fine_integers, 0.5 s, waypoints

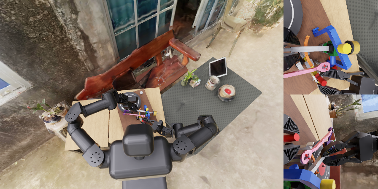R 300 -41 120, 54 82 -17, 82 -56 -10, 21. L 400 12 149, -14 -49 -86, -96 26 0, 15. Camera -93 -20 1300, 49 -3 -87, -9 -100 -2
29985,-4104,11963,-18036,-8611,-14371,2097,39976,1206,14898,16236,-21281,4452,1500

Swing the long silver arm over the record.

29975,-4097,11968,-18036,-8622,-14363,1974,40926,995,15017,15470,-21801,4312,1438
